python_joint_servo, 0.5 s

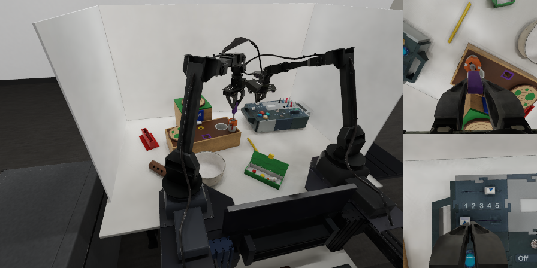R joints 10 28 -6 -6 48 17, 539 -213 145, 33 0 -94, -5 -100 -2, 0. L joints -40 22 -14 -2 80 107, 363 -2 237, 0 -4 -100, -55 84 -3, 23. Camera -402 323 664, 79 -17 -59, -21 -98 0
right.servo_j([0.168, 0.495, -0.107, -0.099, 0.841, 0.292])
right.gripper.move(0.000)
left.servo_j([-0.691, 0.386, -0.244, -0.036, 1.403, 1.873])
left.gripper.move(0.023)

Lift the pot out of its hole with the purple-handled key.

left.servo_j([-0.689, 0.376, -0.226, -0.041, 1.403, 2.302])
left.gripper.move(0.000)
